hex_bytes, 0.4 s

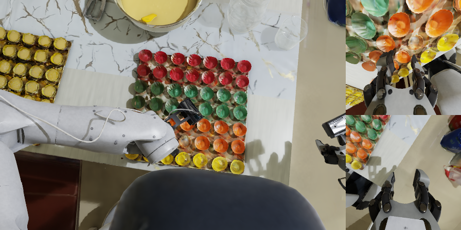R 402 828 104, -21 81 56, 90 -7 43, 52. L -11 939 114, 14 99 10, 60 0 -80, 41. Camera 980, 0 98 20, 100 0 0

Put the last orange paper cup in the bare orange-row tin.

8008008008008008009207EC7DA737800800800A24
